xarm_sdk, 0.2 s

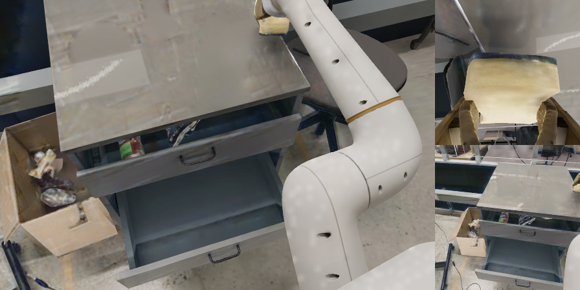R 767 -450 79, 54 -22 -81, 39 92 1, 63. Camera 171 29 682, 45 -24 -86, -47 -88 0
arm.set_servo_cartesian([767.2, -450.1, 78.5, 179.5, 35.9, 156.8])
arm.set_gripper_position(281)

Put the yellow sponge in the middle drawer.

arm.set_servo_cartesian([768.4, -447.2, 79.5, 179.6, 35.9, 157.0])
arm.set_gripper_position(244)
